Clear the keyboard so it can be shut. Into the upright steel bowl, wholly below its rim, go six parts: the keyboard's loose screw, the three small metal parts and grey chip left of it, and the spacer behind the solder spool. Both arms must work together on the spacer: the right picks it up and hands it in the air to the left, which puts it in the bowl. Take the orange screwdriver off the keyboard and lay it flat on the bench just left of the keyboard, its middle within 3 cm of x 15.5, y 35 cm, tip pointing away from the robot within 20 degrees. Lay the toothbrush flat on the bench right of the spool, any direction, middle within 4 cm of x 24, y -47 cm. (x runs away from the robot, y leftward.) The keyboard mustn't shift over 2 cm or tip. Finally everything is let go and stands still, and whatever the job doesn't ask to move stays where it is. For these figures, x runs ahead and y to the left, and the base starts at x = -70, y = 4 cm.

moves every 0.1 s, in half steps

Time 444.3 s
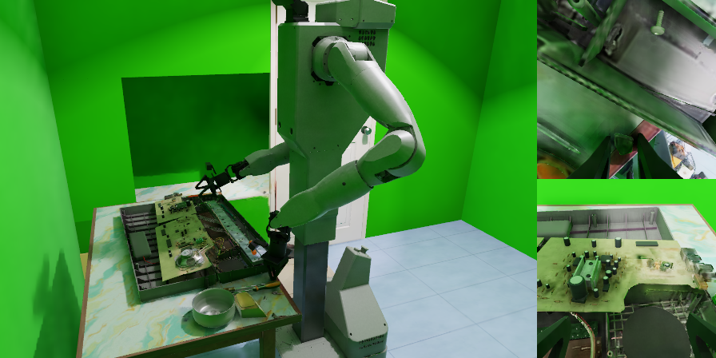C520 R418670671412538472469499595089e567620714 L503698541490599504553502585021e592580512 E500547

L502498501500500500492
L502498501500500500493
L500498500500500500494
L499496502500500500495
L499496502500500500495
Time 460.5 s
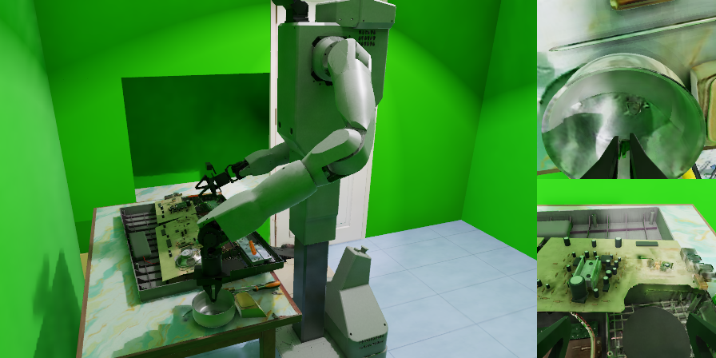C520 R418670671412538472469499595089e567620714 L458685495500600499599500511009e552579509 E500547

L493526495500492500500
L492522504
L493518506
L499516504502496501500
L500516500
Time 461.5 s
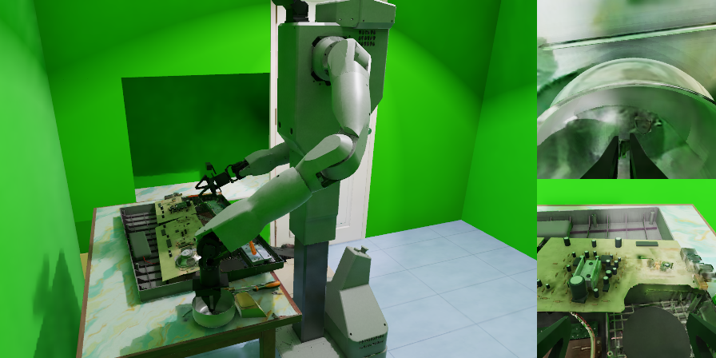C520 R418670671412538472469499595089e567620714 L456693494500600499598500517009e548584513 E500547

hold
hold
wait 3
L500498500500500500540
L500496500500500500540
L500496500500500500528
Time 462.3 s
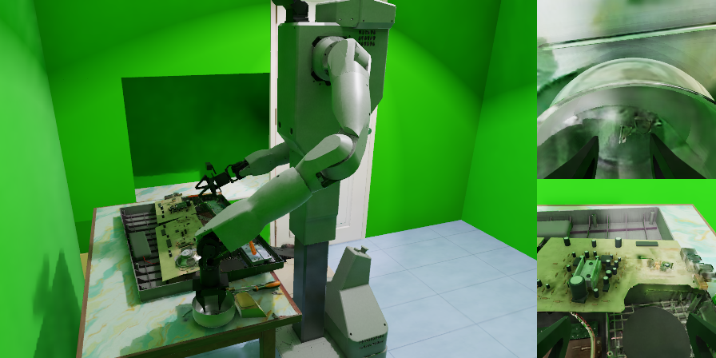C520 R418670671412538472469499595089e567620714 L456693494500600499598500517040e548584513 E500547

L500498500500500500509
hold
hold
hold
L500478500
L500460500
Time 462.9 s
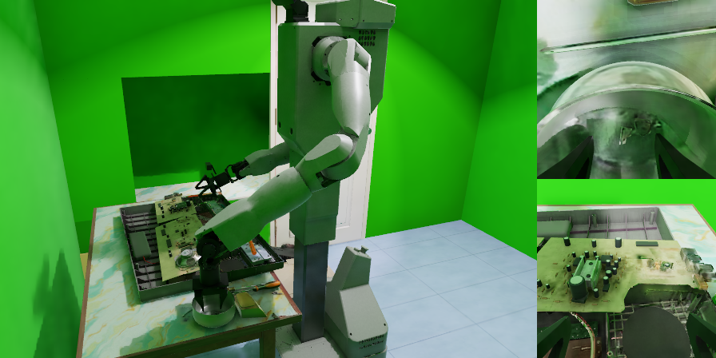C520 R418670671412538472469499595089e567620714 L456692496500600500599500516048e549583512 E500547

L508434507
L520416499
L548414503
L571424515497500501500
L584458527
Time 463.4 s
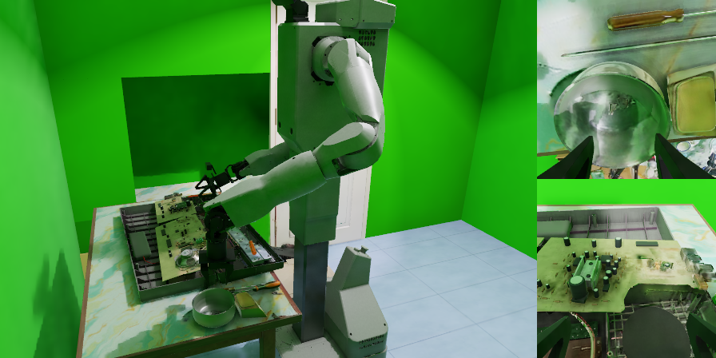C520 R418670671412538472469499595089e567620714 L460675500498600500599502516048e560574505 E500547

L588492528
L580506525
L574510536501502498500
L570510536
L571512532
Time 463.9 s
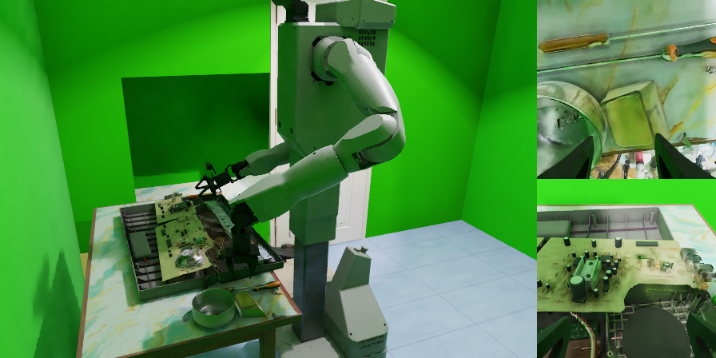C520 R418670671412538472469499595089e567620714 L478676508499600500599501515048e573568502 E500547

L576514526e552482498
L576514526e551482500
L576518530
L577522533501502498500
L571520528
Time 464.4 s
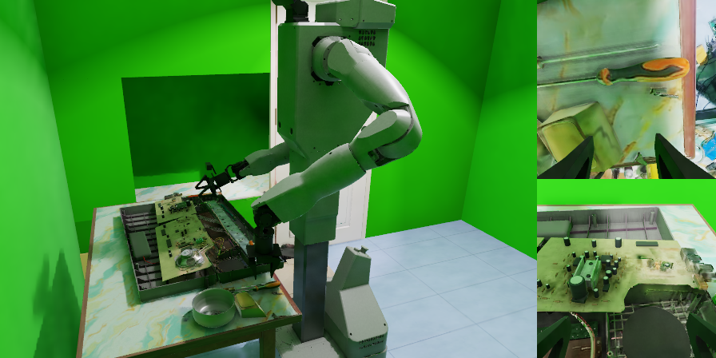C520 R418670671412538472469499595089e567620714 L494680516499600500599501514048e583565502 E500547

L562516523
L539508514
L525518507
L514524503
L511526504
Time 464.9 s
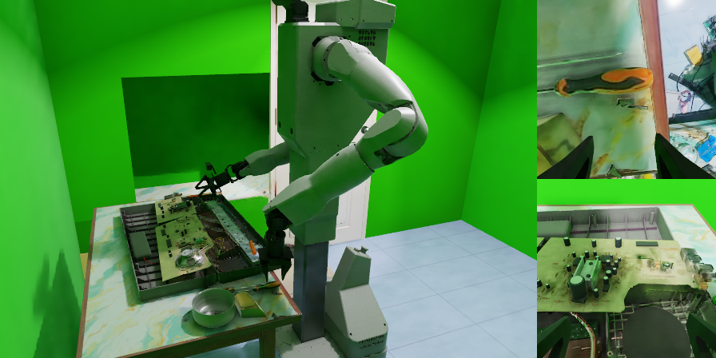C520 R418670671412538472469499595089e567620714 L503685519499600500599501514048e587563502 E500547

L513524505
L509518510
L504514506
L500512500
L498514499
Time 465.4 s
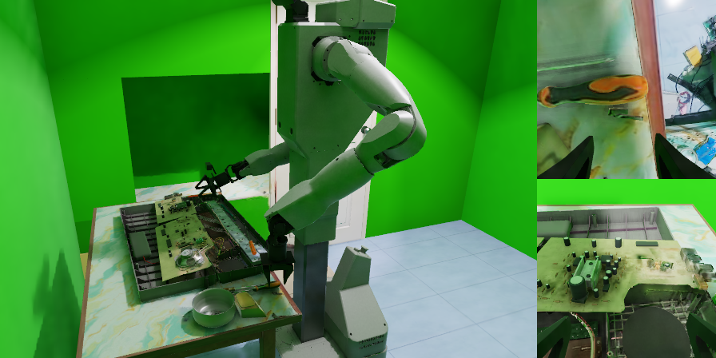C520 R418670671412538472469499595089e567620714 L505690519500600500599501515048e587566503 E500547

L501516503
L501516503
L501510503
hold
hold
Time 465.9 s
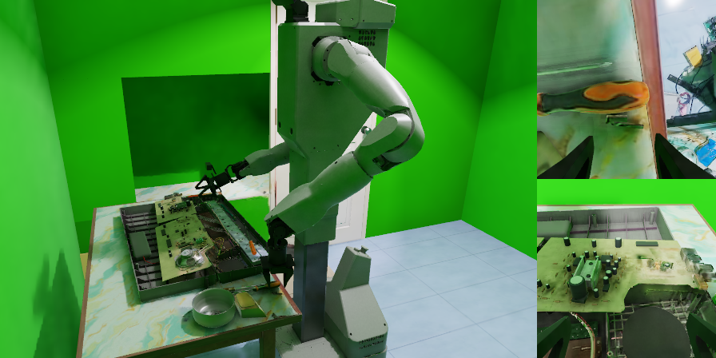C520 R418670671412538472469499595089e567620714 L505692520500600500599500515048e586567503 E500547

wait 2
L501504503
L501510503
L501514503
L502514501
L502514501
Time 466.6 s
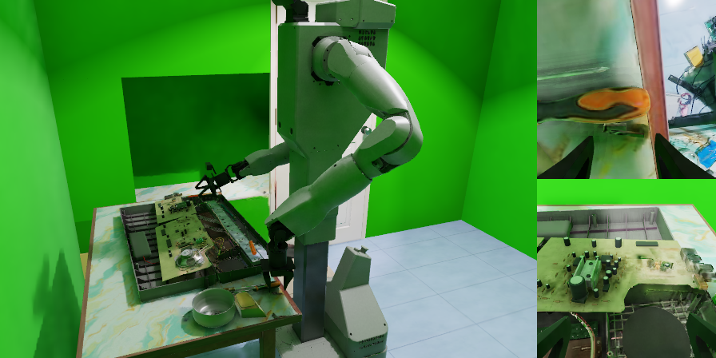C520 R418670671412538472469499595089e567620714 L505695520500600500599501515048e586569504 E500547

L500508500
hold
hold
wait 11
L501502498500496500500
L501508498500492500500
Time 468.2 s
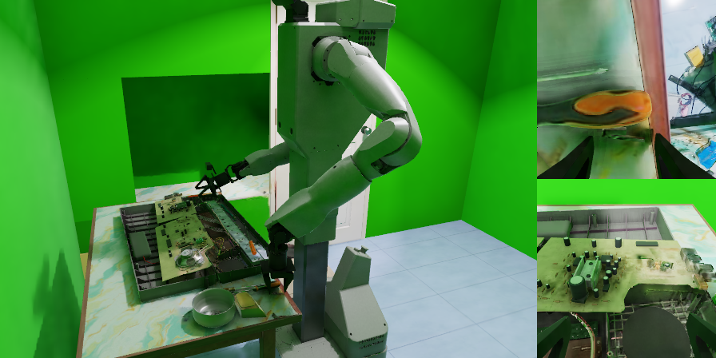C520 R418670671412538472469499595089e567620714 L505696519500600500599501515048e586570505 E500547

L500510500500494500500
L501506504
hold
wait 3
L499498502500498500495
L499498502500498500495
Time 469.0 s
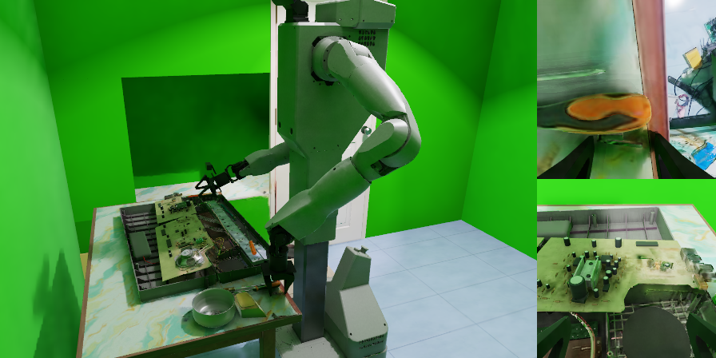C520 R418670671412538472469499595089e567620714 L506698519500600499598500518047e585571505 E500547

L499498502500500500492
L499498502500500500492
L500498500500500500492
L500498500500500500492
L500498500500500500492
